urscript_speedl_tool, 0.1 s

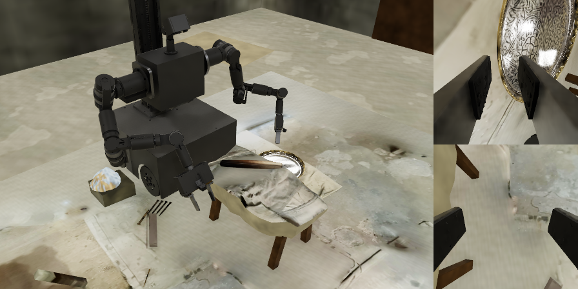R -50 1123 1201, 39 83 -40, -75 4 -66, 78. L 388 1354 2015, -6 79 -61, -8 -61 -79, 24. Camera 1425, 0 56 83, 100 0 0

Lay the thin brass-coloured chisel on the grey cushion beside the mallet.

speedl(in_tool([-0.209, 0.359, 0.391, -0.45, -0.32, 0.81]), a=5) # right
rq_move(26) # right
speedl(in_tool([0.000, 0.000, 0.000, 0.00, 0.00, 0.00]), a=5) # left
rq_move(183) # left
